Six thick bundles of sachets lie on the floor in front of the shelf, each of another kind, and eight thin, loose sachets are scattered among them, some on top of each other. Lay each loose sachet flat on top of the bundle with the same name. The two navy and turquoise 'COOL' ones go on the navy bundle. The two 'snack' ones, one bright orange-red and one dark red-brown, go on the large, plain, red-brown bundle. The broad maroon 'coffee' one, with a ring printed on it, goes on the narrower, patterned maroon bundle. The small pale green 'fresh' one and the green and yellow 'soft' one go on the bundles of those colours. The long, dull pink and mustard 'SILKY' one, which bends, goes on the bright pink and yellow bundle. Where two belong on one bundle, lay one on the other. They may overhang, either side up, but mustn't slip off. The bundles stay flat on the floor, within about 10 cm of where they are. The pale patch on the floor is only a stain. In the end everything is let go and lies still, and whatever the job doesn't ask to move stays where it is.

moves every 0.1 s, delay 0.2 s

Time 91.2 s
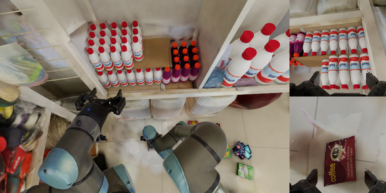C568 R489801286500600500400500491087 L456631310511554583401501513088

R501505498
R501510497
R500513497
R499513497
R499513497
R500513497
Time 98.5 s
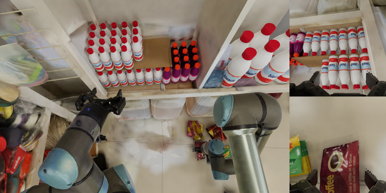C568 R575803266500600500400500501087 L456631310511554583401501513088

hold
hold
R500479493
R500458485
R500444471
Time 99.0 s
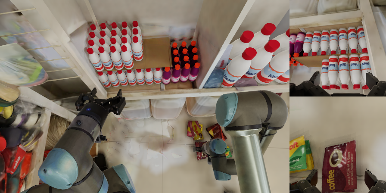C568 R575797266500600500400500501087 L456631310511554583401501513088

R499448465
R498468473
R498487489
hold
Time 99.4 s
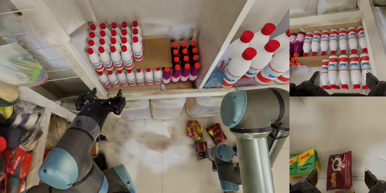C568 R575780257500600500400500502087 L456631310511554583401501513088

hold
hold
hold
hold
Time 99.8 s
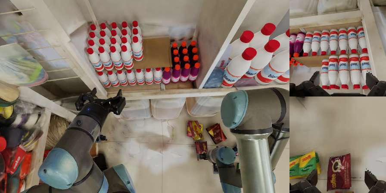C568 R575779255500600500400500502087 L456631310511554583401501513088

hold
hold
hold
hold
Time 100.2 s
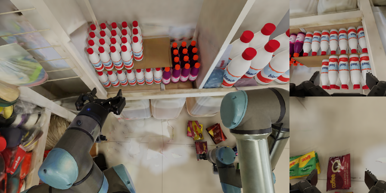C568 R575779255500600500400500501087 L456631310511554583401501513088

hold
hold
hold
hold
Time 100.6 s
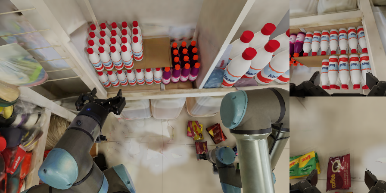C568 R575779255500600500400500501087 L456631310511554583401501513088

done
